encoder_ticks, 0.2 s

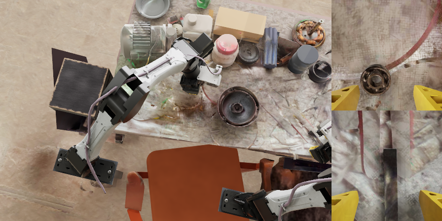R joints -49 116 70 -49 -23 -99, 268 -494 11, 25 32 -91, 76 -65 -1, 64. L joints -34 138 110 -53 17 57, 388 -22 17, -4 -32 -95, -100 3 3, 54. Camera -1 5 1114, 23 5 -97, 23 -97 0
1491,3362,2840,1493,1784,920,64,1665,3615,3296,1441,2242,2692,54

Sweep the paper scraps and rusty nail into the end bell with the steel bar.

1491,3362,2840,1493,1784,920,63,1639,3528,3301,1413,2198,2746,55
